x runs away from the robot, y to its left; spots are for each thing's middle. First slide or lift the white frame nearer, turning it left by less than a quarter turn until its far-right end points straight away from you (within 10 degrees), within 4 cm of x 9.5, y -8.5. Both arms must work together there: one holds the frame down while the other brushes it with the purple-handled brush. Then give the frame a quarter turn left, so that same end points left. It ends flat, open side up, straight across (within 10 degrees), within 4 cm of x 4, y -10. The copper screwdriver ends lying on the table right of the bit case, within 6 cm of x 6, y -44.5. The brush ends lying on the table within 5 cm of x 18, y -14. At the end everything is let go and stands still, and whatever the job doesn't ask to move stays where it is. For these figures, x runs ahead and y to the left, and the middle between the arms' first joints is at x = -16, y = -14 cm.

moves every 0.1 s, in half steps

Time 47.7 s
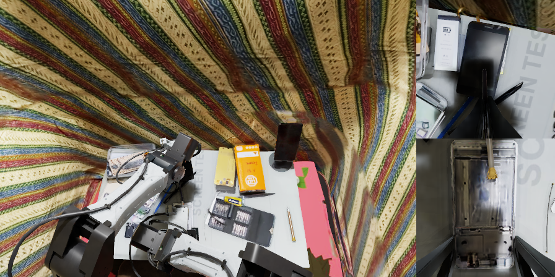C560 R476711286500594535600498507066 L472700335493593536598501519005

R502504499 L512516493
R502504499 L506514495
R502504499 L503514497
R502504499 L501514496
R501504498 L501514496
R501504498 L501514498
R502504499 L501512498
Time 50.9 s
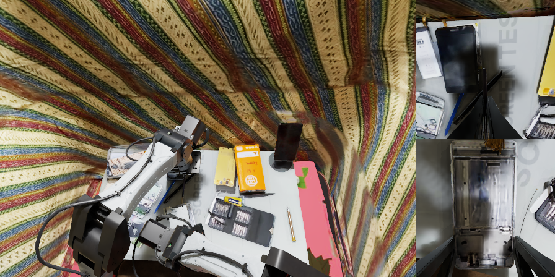C560 R481706284497596528594493534066 L479696336498598519600503492005

R484458510506436514490 L537502488490536497496
R482456511507434517490 L535504490490534497496
R482456511507434517490 L533504489493532496496
R483458509507434517490 L531504488492530498496
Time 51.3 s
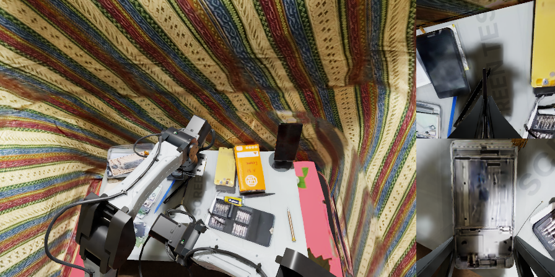C560 R483706284489597523581495559066 L484696335501599516597503476005

R483458509507434517490 L529504488492528498496
R483458509507434519490 L530502492492526498496
R483458507507434519490 L528504492493526496496
R483456507509432519490 L524506490493524496496
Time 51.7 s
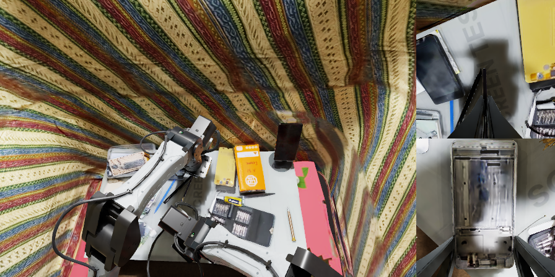C560 R484706284482597516561498579066 L487697335502599514593504464005

R481456507509432519490 L524508489492524498496
R482456505509432519490 L524518490492520498496
R484458506509434519490 L523526492495518496496
R486458504509436517490 L517534493495514496496
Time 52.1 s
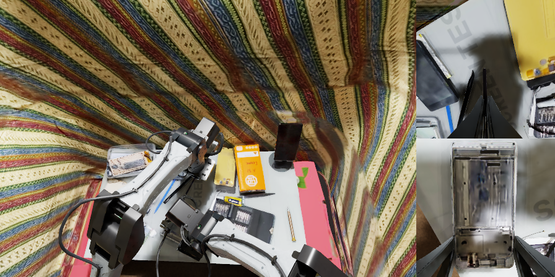C560 R485705285477597509537501593066 L489700333502599512589504455005

R487458502507438517490 L514538494495510494496
R487458500507444517490 L512542495495506494496
R487458500507448517490 L510544495495504494496
R484460504507452517490 L509538497
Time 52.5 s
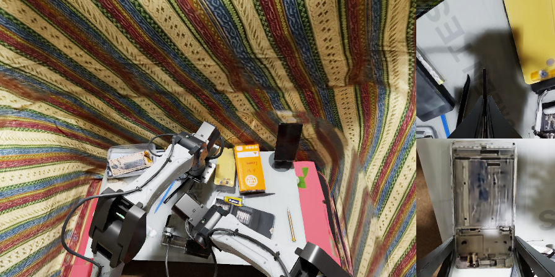C560 R486705284475597502517502599066 L489704333502599510588503452005

R484464506507456517490 L509532497
R481476509507464517490 L509526498
R478488510507472517490 L509522498
R476496510506478516490 L509520497
